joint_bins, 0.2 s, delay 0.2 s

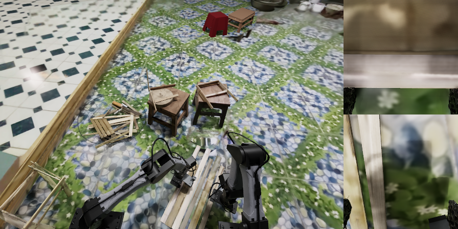R joints 11 140 22 29 -1 35, 158 -282 -193, 1 0 -100, -40 -92 0, 94. L joints -49 177 119 -32 -1 64, 305 -38 -281, 1 2 -100, -92 40 0, 89. Camera -87 15 843, 65 2 -76, 8 -100 3

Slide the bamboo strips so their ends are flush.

128 128 128 128 128 128 255 126 131 137 122 128 126 242
